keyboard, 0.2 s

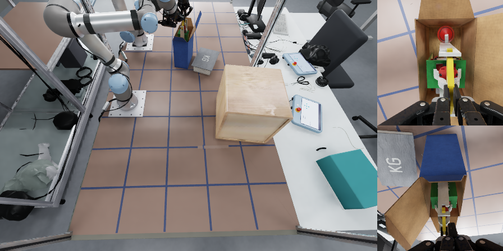R -69 581 1101, 15 77 63, -97 0 23, 0. L -24 638 1244, 1 100 -1, 97 -1 -24, 8. Camera 993, 2 87 49, 100 -2 0

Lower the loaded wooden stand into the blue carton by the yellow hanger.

L> f11 x8
